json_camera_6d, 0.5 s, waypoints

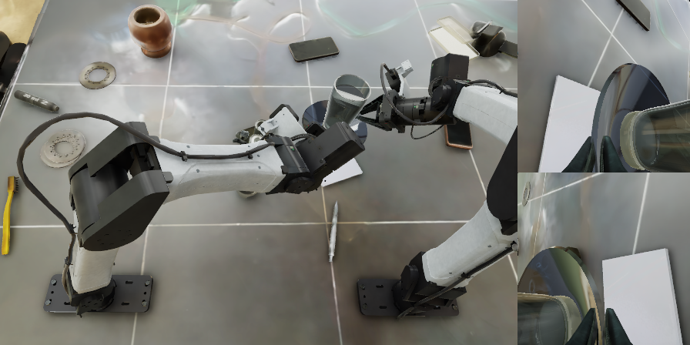R 231 -133 758, -77 -6 64, 62 18 77, 7. L 110 -79 712, 17 -45 88, 65 -62 -44, 6. Camera 720, 4 -46 -89
{"right": {"position": [0.231, -0.133, 0.758], "rotation": [0.160, -0.982, 0.096, 0.619, 0.176, 0.766], "gripper": 0.007}, "left": {"position": [0.110, -0.079, 0.712], "rotation": [-0.740, -0.646, -0.187, 0.650, -0.617, -0.443], "gripper": 0.006}}

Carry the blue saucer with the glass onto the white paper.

{"right": {"position": [0.230, -0.106, 0.811], "rotation": [0.030, -0.999, -0.020, 0.522, -0.002, 0.853], "gripper": 0.002}, "left": {"position": [0.122, -0.050, 0.780], "rotation": [-0.796, -0.539, -0.275, 0.602, -0.661, -0.448], "gripper": 0.002}}
